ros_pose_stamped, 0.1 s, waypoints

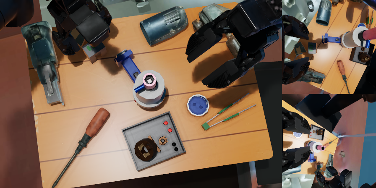R 402 -73 239, -40 57 -72, 82 58 1, 43. L 494 170 99, -15 -16 -98, -69 72 -1, 61. Camera 192 28 1016, 19 1 -98, 7 -100 0
right_pose: {position: {x: 0.4017, y: -0.0733, z: 0.2393}, orientation: {x: -0.424, y: -0.823, z: -0.177, w: 0.333}}
right_gripper: {position: 0.0426}
left_pose: {position: {x: 0.4938, y: 0.1701, z: 0.0991}, orientation: {x: 0.369, y: -0.923, z: 0.046, w: 0.100}}
left_gripper: {position: 0.0614}

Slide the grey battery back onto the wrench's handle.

right_pose: {position: {x: 0.4018, y: -0.0732, z: 0.2393}, orientation: {x: -0.423, y: -0.825, z: -0.175, w: 0.332}}
right_gripper: {position: 0.0444}
left_pose: {position: {x: 0.4979, y: 0.1712, z: 0.0906}, orientation: {x: 0.350, y: -0.931, z: 0.040, w: 0.100}}
left_gripper: {position: 0.0620}
